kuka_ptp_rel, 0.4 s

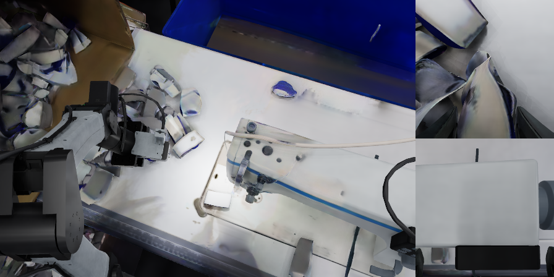R joints -13 77 98 -85 -6 -12, 273 -275 309, 47 0 -89, 1 -100 0, 98. L joints 22 98 54 -38 24 99, 308 285 30, 27 -32 -91, -95 -23 -20, 47. Camera 46 27 812, 40 15 -90, 36 -93 0

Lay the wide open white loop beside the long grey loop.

R: GRIP(98.2)
L: PTP_REL {A1 -0.06, A2 -0.16, A3 -0.21, A4 0.35, A5 -0.12, A6 -0.25}
L: GRIP(36.3)
